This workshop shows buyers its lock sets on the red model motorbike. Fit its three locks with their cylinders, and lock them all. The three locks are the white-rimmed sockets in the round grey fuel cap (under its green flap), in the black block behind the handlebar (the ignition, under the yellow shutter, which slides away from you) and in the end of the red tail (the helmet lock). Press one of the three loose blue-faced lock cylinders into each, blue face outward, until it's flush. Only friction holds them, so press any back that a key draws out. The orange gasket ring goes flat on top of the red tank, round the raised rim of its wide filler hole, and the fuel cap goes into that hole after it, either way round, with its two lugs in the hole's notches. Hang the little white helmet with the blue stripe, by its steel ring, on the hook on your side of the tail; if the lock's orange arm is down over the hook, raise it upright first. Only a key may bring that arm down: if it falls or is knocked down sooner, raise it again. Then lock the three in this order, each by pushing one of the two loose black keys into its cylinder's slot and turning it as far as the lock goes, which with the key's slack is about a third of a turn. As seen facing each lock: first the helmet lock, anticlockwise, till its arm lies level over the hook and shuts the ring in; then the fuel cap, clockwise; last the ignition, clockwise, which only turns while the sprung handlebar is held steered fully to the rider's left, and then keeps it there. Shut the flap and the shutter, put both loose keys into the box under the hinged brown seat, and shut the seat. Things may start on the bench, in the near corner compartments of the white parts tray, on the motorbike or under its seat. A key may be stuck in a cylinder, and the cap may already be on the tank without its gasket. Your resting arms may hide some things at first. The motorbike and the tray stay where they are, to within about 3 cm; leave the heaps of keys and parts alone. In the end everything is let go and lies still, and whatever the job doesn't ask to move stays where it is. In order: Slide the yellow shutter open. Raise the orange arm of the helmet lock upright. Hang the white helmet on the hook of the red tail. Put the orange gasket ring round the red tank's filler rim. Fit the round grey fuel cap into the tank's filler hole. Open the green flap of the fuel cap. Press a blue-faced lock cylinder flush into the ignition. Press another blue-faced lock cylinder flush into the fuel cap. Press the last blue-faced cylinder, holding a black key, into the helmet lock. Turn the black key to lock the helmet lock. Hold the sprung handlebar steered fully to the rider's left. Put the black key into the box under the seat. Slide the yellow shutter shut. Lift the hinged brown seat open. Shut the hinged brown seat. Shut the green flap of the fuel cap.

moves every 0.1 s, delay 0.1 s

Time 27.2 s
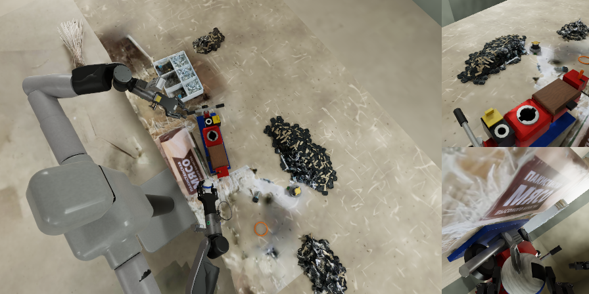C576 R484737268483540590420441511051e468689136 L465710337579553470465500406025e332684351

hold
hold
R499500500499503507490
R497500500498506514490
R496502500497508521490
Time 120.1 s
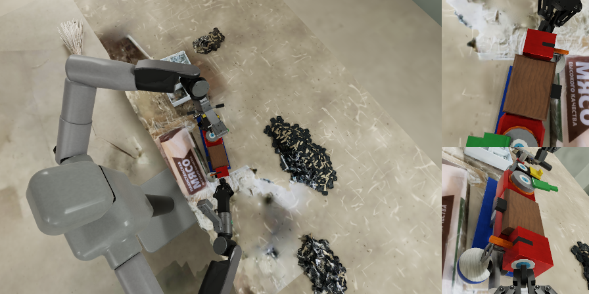C576 R503732272500534594581445520007e473686139 L491718320517594471413500451000e399645342

R497499500504499486494
R497499500503500489494
R496499500502500496494
R496500500500499504494
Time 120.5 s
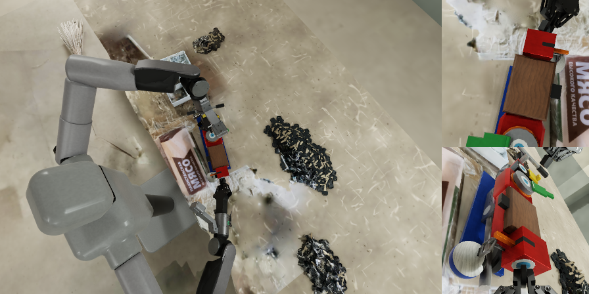C576 R503732272506528596569430516007e471685138 L491718320517594471413500451000e399645342

R497499500498499507494
R497499500498499506494
R497499501499499505494
R497499501499498505494
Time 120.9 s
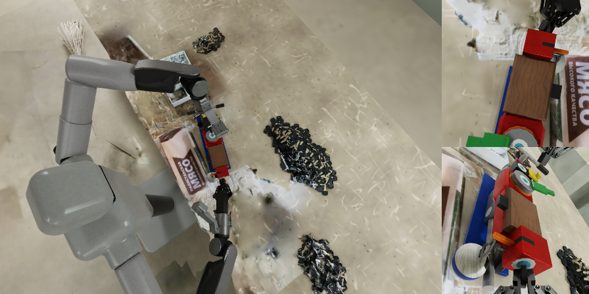C576 R503732272504530595575436517007e471685138 L491718320517594471413500451000e399645342

R498499497499498503494
R499499493
R500499490
R501499489
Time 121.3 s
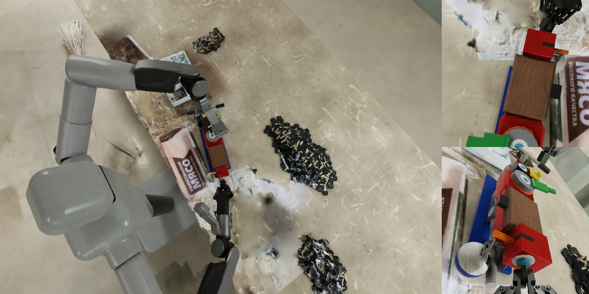C576 R503732270502532595577439518007e471685138 L491718320517594471413500451000e399645342

R501500489
R501500489
R501500491e496492498
R501500493e497492499
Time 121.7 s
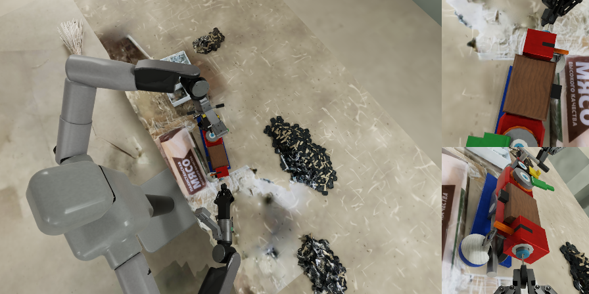C576 R504732266502531595577439519007e468683136 L491718320517594471413500451000e399645342

R500502493
R500501493
R501501492
R501501493
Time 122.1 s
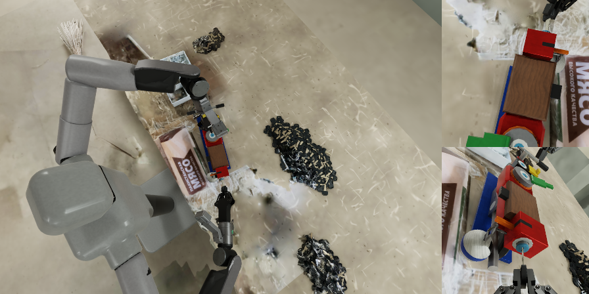C576 R505732263502531595577439519007e467681136 L491718320517594471413500451000e399645342

R501502496
R501501498
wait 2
R503499499
R505498498
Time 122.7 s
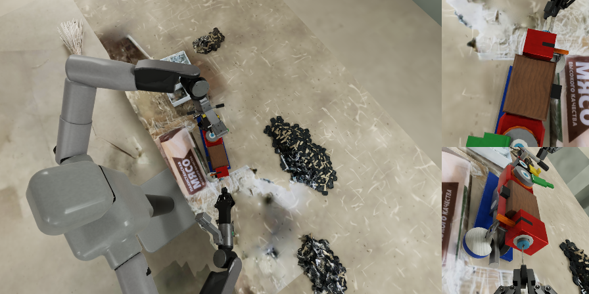C576 R505732262501531595578440519007e466681135 L491718320517594471413500451000e399645342

R504497501
R502497505
R499498507
R498498507
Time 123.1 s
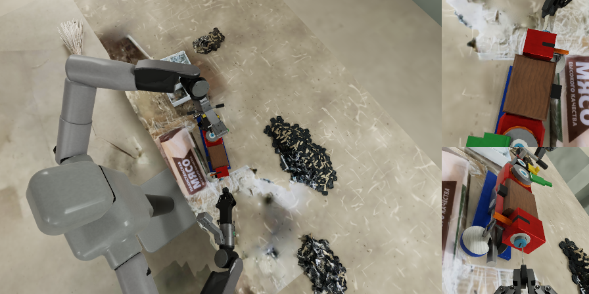C576 R506732262501532595578440519007e467681135 L491718320517594471413500451000e399645342

R497497507
R496497508
R495496509
R495496509
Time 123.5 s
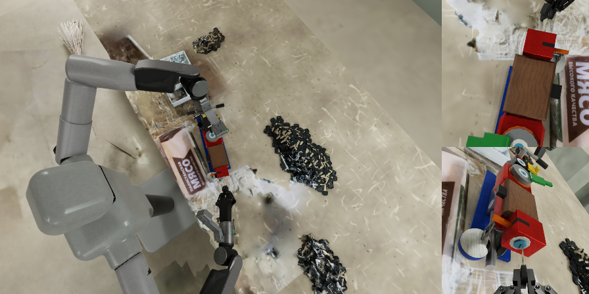C576 R506732264502532595578440519007e468682136 L491718320517594471413500451000e399645342

R495496506
R496497504
R496497504
R496497504
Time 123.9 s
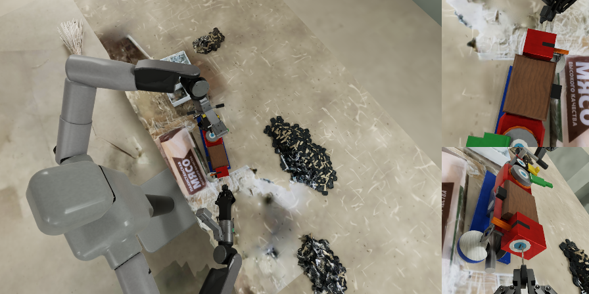C576 R505732265502532595578440519007e468682136 L491718320517594471413500451000e399645342

R496497504
R496497504
R496497503
R496497503
R496497504
R496497504
R496497503
R496497503
R496497504
R496497504
R496497503
R498497500
R500498497
R501498496
R502500495
R503501493
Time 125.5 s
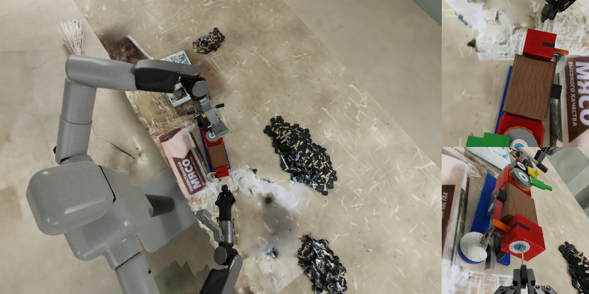C576 R505731265501531595577439519007e468682136 L491718320517594471413500451000e399645342

R503501493
R503501493
R502501494
R502501496
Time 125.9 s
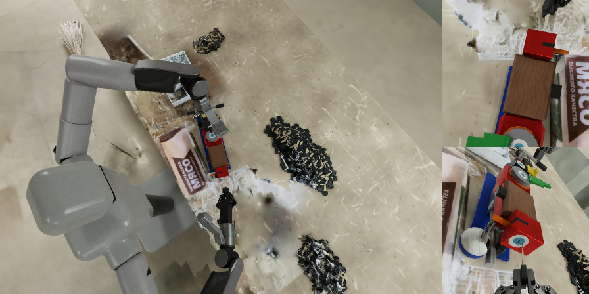C576 R506731262501531595577439519007e466681135 L491718320517594471413500451000e399645342

R501501498
hold
hold
L491499500498498496500
L482497500495496493500
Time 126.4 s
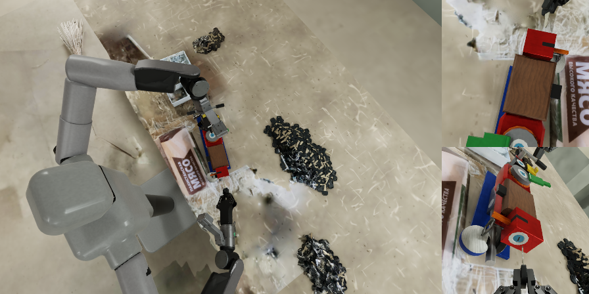C576 R506731262501531595577439519007e466681135 L491718320518594471413501450000e396645343

L470496500492495489500
L464496499490494486500
L462499500488493485500
L464501501487492484500
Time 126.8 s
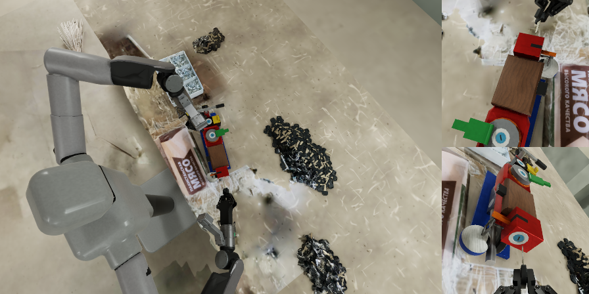C576 R506731261501531595577439519007e466681135 L478716320539584461419511442000e371654352

L467507503486491485500e430553512
L470511503485491485500e434559503
L475519507482491483500
L478525512480490482500
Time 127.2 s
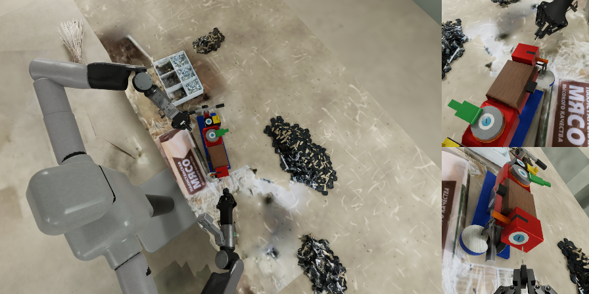C576 R506731261501531595577439519007e466681135 L468719322559565453429516431000e348670356

L484532518480489486500
L490534521480490489500
L496534524483492492500
L498535526485494495500
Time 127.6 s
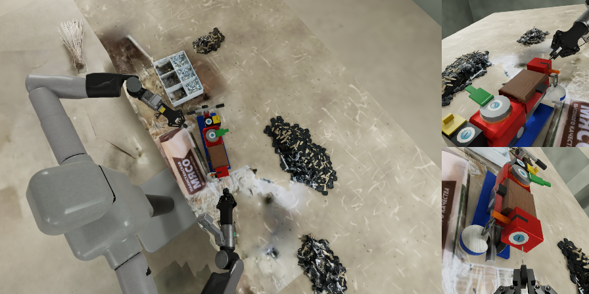C576 R506731261501531595577439519007e466681135 L464730331579533448443508418000e336683353

L500527519489496497500
L499522513493497499500e510507505
L499511506496499500500e503508502
L499506502
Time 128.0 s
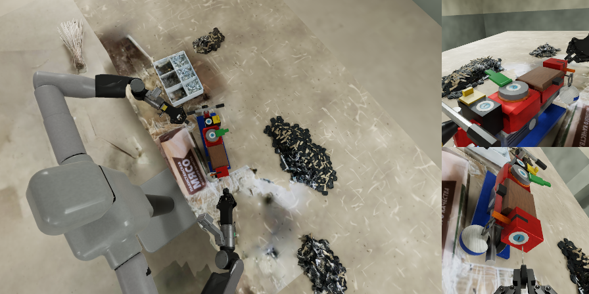C576 R506731261501531595577439519007e466681135 L464737336582524448446501416000e340683355

L499502500
hold
hold
R503493500504499495494
R506487501507499491494
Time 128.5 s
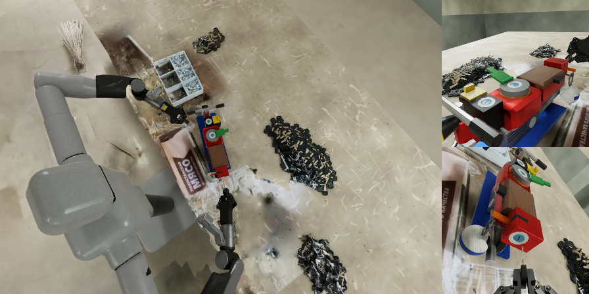C576 R506730261501530595576438519007e466681135 L464738337582524448447500415000e340684355

R508480504510497484494
R508474507514494479494
R504475516514491477494
R500479523511489476494
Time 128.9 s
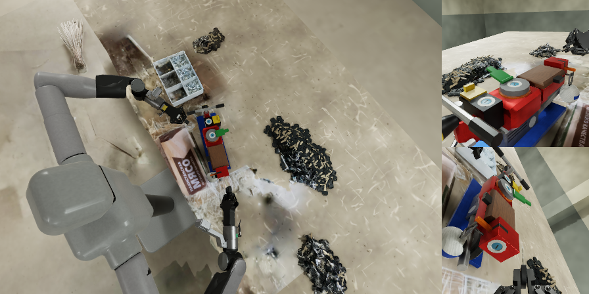C576 R509722263500514599556418512007e468682137 L464738337582524448447500415000e340684355

R496482531509487476494
R495484535508487475494
R492486537506486475494
R491487537505485475494
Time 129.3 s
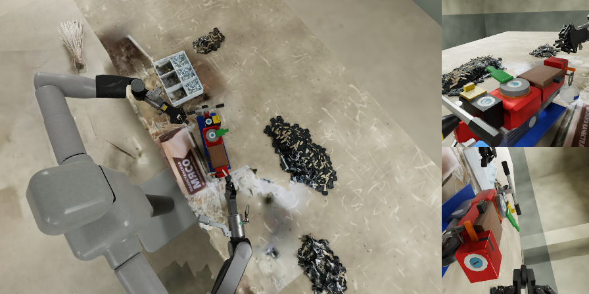C576 R507717275485507599521403510007e478689144 L464738337582524448447500415000e340684355

R491487536504486474494
R491488535503486474494
R490488533503485474494
R490489532503485475494e520514536
